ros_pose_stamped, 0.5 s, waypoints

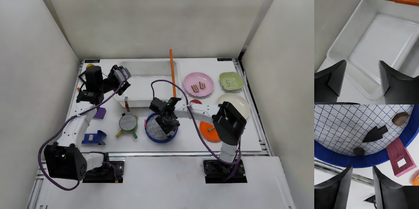R 179 -38 61, 12 3 -99, 58 -81 4, 35. L 362 183 276, 68 -67 -31, -73 -55 -41, 57. Camera -201 36 959, 52 0 -85, -1 -100 0
right_pose: {position: {x: 0.1792, y: -0.0381, z: 0.0608}, orientation: {x: 0.950, y: 0.306, z: 0.061, w: 0.003}}
right_gripper: {position: 0.0349}
left_pose: {position: {x: 0.3619, y: 0.1833, z: 0.2758}, orientation: {x: 0.663, y: -0.466, z: 0.578, w: 0.096}}
left_gripper: {position: 0.0572}

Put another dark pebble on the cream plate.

right_pose: {position: {x: 0.1766, y: -0.0300, z: 0.0552}, orientation: {x: 0.946, y: 0.318, z: 0.056, w: -0.022}}
right_gripper: {position: 0.0355}
left_pose: {position: {x: 0.3620, y: 0.1832, z: 0.2759}, orientation: {x: 0.663, y: -0.466, z: 0.578, w: 0.096}}
